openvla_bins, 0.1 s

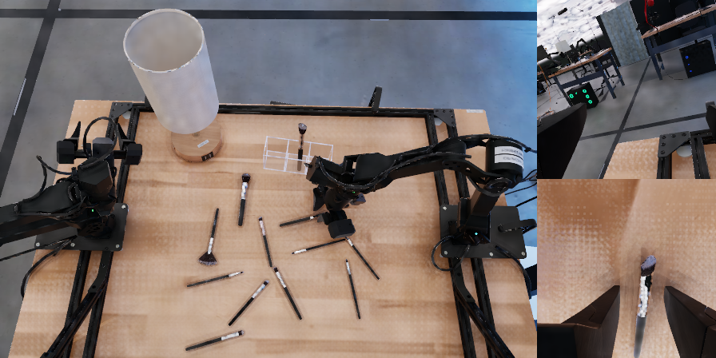R 131 92 1075, -34 48 81, 27 87 -40, 28. L -399 -121 973, -21 -88 42, 90 0 44, 80. Camera 1025, 1 -42 -91

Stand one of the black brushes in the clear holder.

128 128 127 128 128 128 0 128 128 128 128 128 128 255
